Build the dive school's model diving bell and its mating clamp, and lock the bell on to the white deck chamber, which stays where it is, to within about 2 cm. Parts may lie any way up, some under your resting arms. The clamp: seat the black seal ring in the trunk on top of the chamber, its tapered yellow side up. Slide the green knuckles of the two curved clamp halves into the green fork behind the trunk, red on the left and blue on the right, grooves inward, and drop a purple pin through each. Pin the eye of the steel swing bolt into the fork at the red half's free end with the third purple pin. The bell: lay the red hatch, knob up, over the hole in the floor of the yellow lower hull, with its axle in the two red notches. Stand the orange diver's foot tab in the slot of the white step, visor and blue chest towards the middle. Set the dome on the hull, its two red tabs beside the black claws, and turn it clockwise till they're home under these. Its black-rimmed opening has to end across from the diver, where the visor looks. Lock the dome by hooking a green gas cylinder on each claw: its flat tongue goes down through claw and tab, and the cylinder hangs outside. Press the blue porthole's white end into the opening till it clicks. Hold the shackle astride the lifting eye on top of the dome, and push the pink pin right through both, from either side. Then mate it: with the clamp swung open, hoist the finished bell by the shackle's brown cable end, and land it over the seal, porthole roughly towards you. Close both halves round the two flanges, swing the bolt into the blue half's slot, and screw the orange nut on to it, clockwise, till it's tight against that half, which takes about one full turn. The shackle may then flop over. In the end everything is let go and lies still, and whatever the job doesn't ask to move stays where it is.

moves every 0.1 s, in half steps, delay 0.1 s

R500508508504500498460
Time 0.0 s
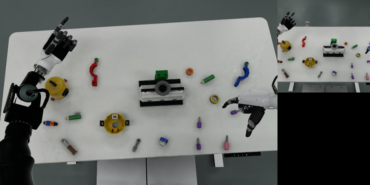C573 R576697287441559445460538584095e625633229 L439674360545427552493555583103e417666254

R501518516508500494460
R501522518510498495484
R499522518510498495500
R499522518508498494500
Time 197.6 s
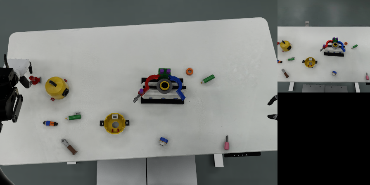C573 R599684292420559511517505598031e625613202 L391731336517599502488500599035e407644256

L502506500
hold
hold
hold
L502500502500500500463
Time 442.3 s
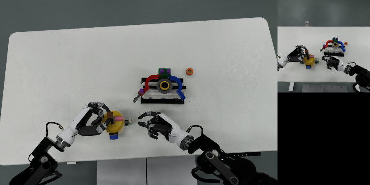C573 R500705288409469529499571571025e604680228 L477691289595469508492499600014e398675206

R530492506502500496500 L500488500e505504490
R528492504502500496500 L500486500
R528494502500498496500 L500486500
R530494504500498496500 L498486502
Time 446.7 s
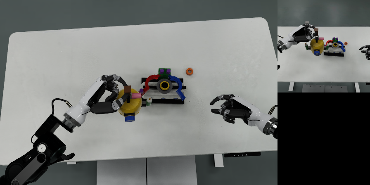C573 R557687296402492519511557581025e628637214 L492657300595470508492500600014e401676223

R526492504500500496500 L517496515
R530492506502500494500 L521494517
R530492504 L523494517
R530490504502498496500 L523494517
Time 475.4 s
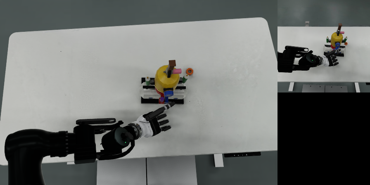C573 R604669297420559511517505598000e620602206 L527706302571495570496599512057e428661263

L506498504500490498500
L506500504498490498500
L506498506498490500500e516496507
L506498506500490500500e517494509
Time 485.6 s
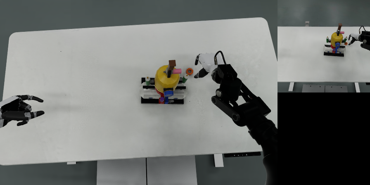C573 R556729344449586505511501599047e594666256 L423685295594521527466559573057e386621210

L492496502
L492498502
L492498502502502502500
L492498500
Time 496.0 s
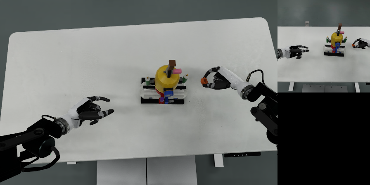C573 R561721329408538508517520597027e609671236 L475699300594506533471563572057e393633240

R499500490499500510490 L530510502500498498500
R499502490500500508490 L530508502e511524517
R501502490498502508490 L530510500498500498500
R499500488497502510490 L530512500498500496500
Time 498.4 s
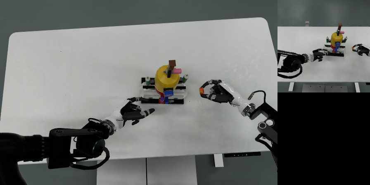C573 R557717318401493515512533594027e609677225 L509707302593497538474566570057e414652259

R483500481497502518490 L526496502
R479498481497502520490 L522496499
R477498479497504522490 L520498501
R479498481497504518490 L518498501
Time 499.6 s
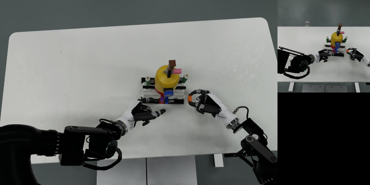C573 R545714310410462521505540592027e602685217 L517707302593496537474566570057e423651265

R481500491500502508490 Le508488506
R482500493500502506490 Le508486506
R484500495500500506490
R484500493498500506490
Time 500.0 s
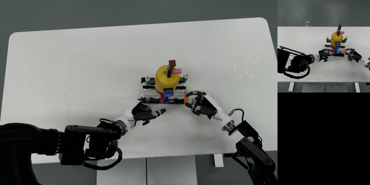C573 R541714308412458522504540592027e600687215 L517707302593496537474566570057e424650265

R486500495
R488500495500502504490
R490500495500502506490
R492502496
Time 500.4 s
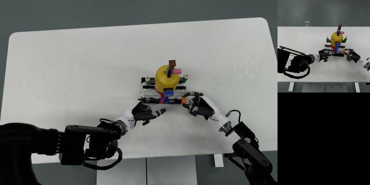C573 R539713308414455523503541591027e599687215 L517707302593496537474566570057e424650265

R494502498
R494502498
R492502498 Le506490504
R490502497 Le506488504
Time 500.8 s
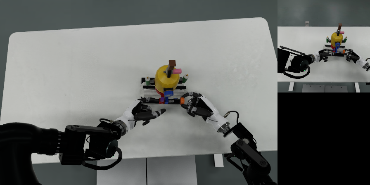C573 R538713307414454523503541591027e599688214 L517707302593497537474566570057e424649265

R492502500
R492502500
R492502500
R490502497
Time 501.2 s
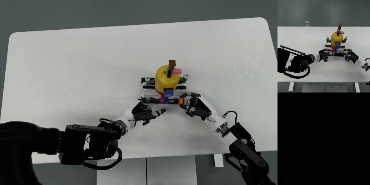C573 R536714307414454523503541591027e598688214 L517707302593496537474566570057e425648266

R492502498
R492502500
R492502500
R490500499
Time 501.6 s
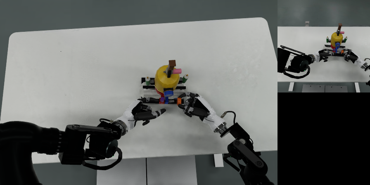C573 R535714307414454523503541591027e597689214 L517707302593496537474566570057e425648266

R494500500
hold
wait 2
R496502500500498502490
R492502502500496502490
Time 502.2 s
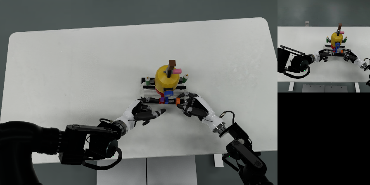C573 R534714307414454523503541591027e597689215 L517707302593496537474566570057e425648266

R490500503500494500490
R492498502
R494500502500496500490
R494500502
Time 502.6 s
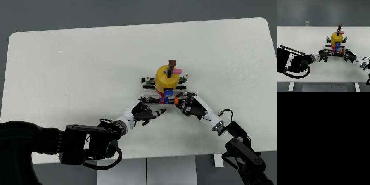C573 R532714308413454521500541591027e596689216 L517707302593496537474566570057e425648266

R494500502
R492500500
R492500500500498500490
R492500502
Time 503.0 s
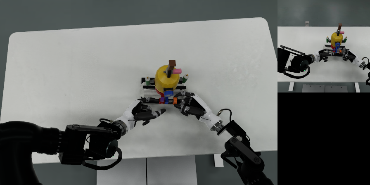C573 R531714308413454520499541591027e596689217 L517707302593496537474566570058e425648266

R492500502
R492502500
R494500500
R494500500
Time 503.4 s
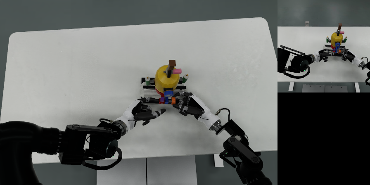C573 R530714308413454519499541591027e595689217 L517707302593496537474566570058e425648266

R496500500
hold
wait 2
R498500500484496497490
R498502498470494494490
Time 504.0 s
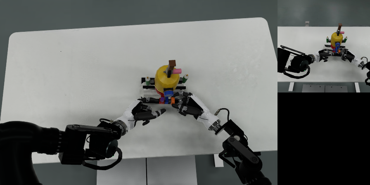C573 R529714308413455520498544590027e596689217 L517707302593496537474566570058e425648266

R502500498466496494490
R502500498466498498490
R502500498466498498490
R502500500466498498490
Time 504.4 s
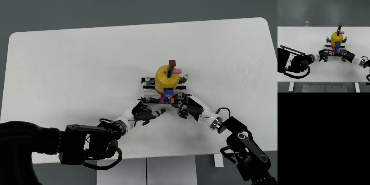C573 R529714308412463530497567574027e599687218 L517707302593496537474566570058e425648266

R502500502466498498490
R502500502466500498490
R502500502466500496490e528470534
R502498502466498496490e534464542
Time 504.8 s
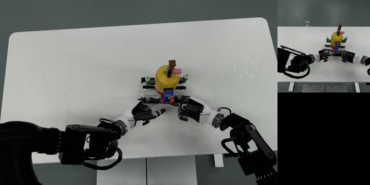C573 R528714308412471537497582557027e601685222 L517707302593497537474566570058e425648266

R506500502468498494490
R504500504468500496490
R502498504466500498490e538432562
R506498504466498496490e538416570
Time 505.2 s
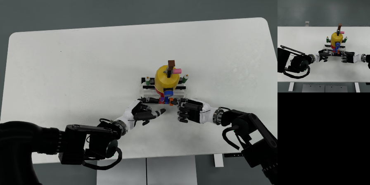C573 R528714308412482544496595530027e607675232 L517707302593497538474566570058e425648266

R508498504468496494490
R508498506468498494490
R508498504468498494490
R508498504468498494490
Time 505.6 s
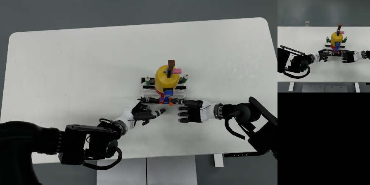C573 R528714307412494546496600505027e609659246 L517707302593497538474566570058e425648266

R508498504468496494490
R506498506468496494490
R504496508470496492490
R496496500476498493490e377386581
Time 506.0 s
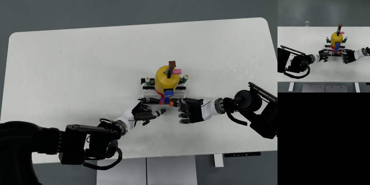C573 R528715307412505547495598480027e601640260 L517707302593496537474566570058e425648266

R500494506487500489490e380410561
R500494506497496490490e416444535
R496494506502494492490e461476514
R494498504
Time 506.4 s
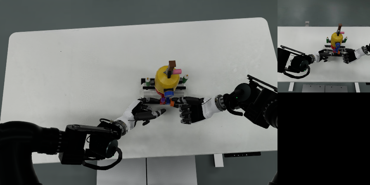C573 R529714307412512546500597474027e587629268 L517707302593496537474566570058e425648266

hold
hold
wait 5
R500500500500500500531
R500500500500500500531
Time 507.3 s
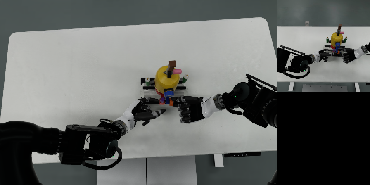C573 R528714307412512546500597474028e586628268 L517707302593496537474566570058e425648266

R500500500500500500522
R500500500500500500505
hold
hold
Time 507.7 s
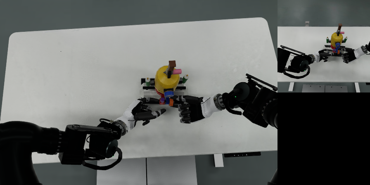C573 R528714307412512546500597474048e587628268 L517707302593496537474566570058e425648266

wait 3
R502500498514502505500
R502500498527502510500
R504500494534502508500
R502500496536502502500
R500498494536500500500
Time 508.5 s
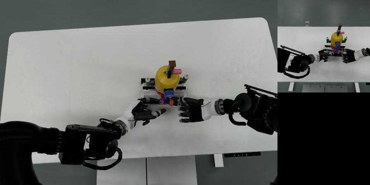C573 R529715308412499548496600495048e588628268 L517707302593496537474566570058e425648266

R498496498536498500500
R498498498536500500500
R496498496538500500500
R498502492536500498500e514520497
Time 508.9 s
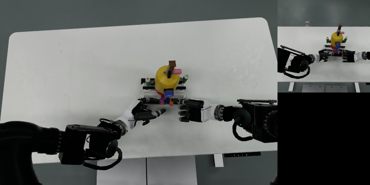C573 R529714308412486546497597524048e588629268 L517707302593496537474566570058e425648266

R500504494536500498500e516526495
R506504496536502500500
R502504494534500500500
R498506492534500498500
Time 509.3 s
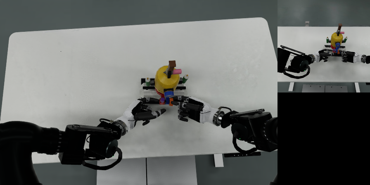C573 R528713308412474540497586550048e591634267 L517707302593496537474566570058e425648266

R498506494536500498500e531548482
R498506494536500500500e558562465
R518512499534506498500
R520510501536506498500
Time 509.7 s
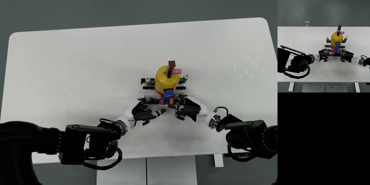C573 R526713307411465529496569572048e596644263 L517707302593497537474566570058e425648266

R518508501536506498500
R518506503536506500500
R516504503536504502500
R514502505522506501500
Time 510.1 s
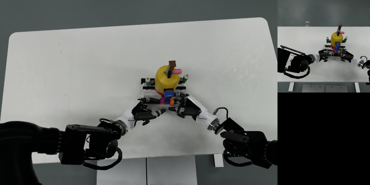C573 R527714307410460517497544590048e605658252 L517707302593497537474566570058e425648266

R508500502506506502500
hold
hold
R500500498500500500464
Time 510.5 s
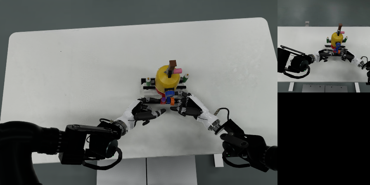C573 R528714307411458518499541591048e606663248 L517707302593497537474566570058e425648266

R500500498500500500464
R500498500500500500483
R500498500500500500491
R500500502500500500491
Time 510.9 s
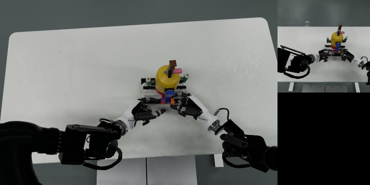C573 R528714307411458518499542591027e606663248 L517707302593497537474566570058e425648266

R500500502500500500491
hold
hold
R500500498484496501490
R498500498468494502490
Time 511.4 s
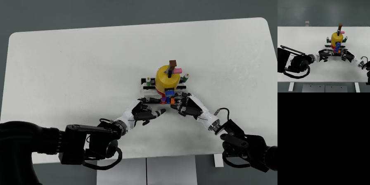C573 R528714307411458520498546589027e607661248 L517707302593497537474566570058e425648266

R502498500462494500490
R502498500462496498490e523474491
R502500502462496498490e521478491
R506504498462496500490
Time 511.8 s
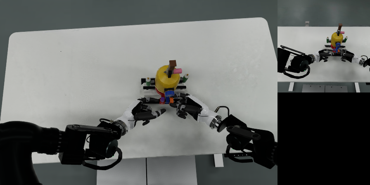C573 R528714307411465528495569572027e610655249 L517707302593496537474566570058e425648266

R504500502464496498490
R504498502462496498490
R504500504462496498490
R502500504464494498490
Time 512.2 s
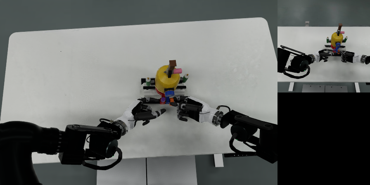C573 R528714307410474534494587549027e610650250 L517707302593496537474566570058e425648266

R502500502464496496490
R500500502462498496490
R500500500462500498490
R500500500464500498490
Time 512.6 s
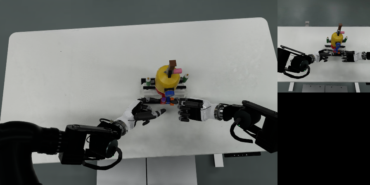C573 R528714307409485539494597523027e609647253 L517707302593497537474566570058e425648266

R500502502464498496490
R498502502462498496490
R498502502462500498490
R498502502462500498490
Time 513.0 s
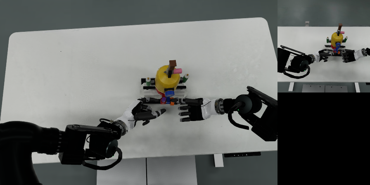C573 R528714307409497541495600498027e605644257 L517707302593496537474566570058e425648266

R498502500462498498490e393408576
R494498498477502491490e367398572
R496498498487500489490e401430546
R496498498495496490490e443462523
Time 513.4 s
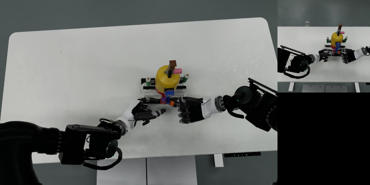C573 R528714307411506546494597476027e591634267 L517707302593496537474566570058e425648266

R494498496500494494490
R498500498
hold
R500502496
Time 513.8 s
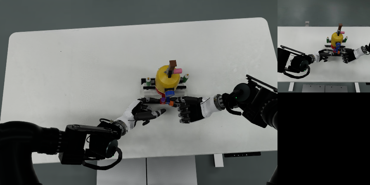C573 R528714307411508544497597477027e586630269 L517707302593496537474566570058e425648266

R500502496
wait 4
R500502498498500500531
R500502498498500500531
R500500500500500500518
R500498506502502500505
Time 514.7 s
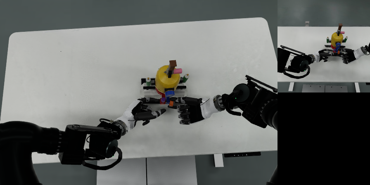C573 R527715306410509543498597476047e586630269 L517707302593496537474566570058e425648266

R500498506
R500498504
R500498504
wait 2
R504500502506504500500
R506502500510510503500
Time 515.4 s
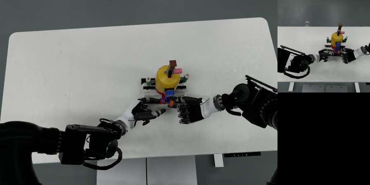C573 R527715307411508545497597477048e586629269 L517707302593496537474566570058e425648266

R506502496512512503500
R506500496510508501500
R502498496520502501500
R498496498530500500500
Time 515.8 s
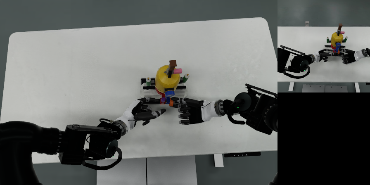C573 R529715307414501551496599490048e587628268 L517707302593496537474566570058e425648266

R496498496532500498500
R496496498534500498500
R496498496534498500500
R496498494534498500500
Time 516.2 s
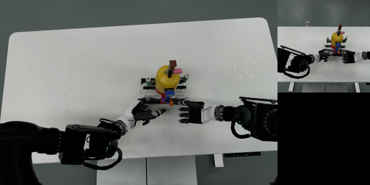C573 R529714308414490549497599516048e587627268 L517707302593496537474566570058e425648266

R496502492534500498500
R496504492532500498500e512522497
R496506492532500498500e518530495
R504506496532502498500
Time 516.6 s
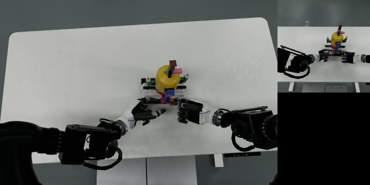C573 R528714307413479545499591542048e588631268 L517707302593496537474566570058e425648266

R502506494532500498500
R498506494532500498500
R498508492532500498500e537550480
R498506492532500498500e569564460
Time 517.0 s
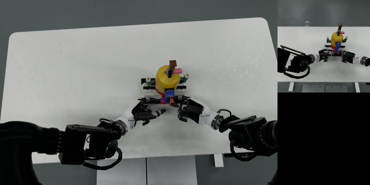C573 R526713307412468536498577564048e591637266 L517707302593496537474566570058e425648266

R520514499516506497500
R522516499
R506504498
hold
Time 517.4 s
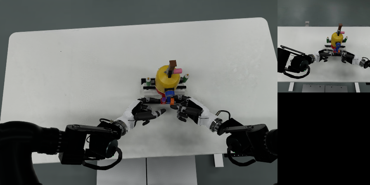C573 R528714307413467536501572569048e598643263 L517707302593496537474566570058e425648266

R500502500500500502463
R498502498500500502463
R498502498500498500483
R498500498500498500491
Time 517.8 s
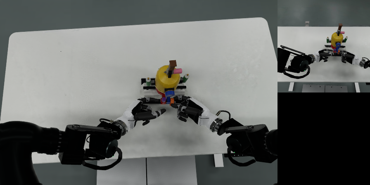C573 R528714307413466536501572569027e598643263 L517707302593496537474566570058e425648266

R500500500500500500491
R500500500500500500491
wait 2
R500500502486496501490
R500498504470492502490
R502498504466490500490
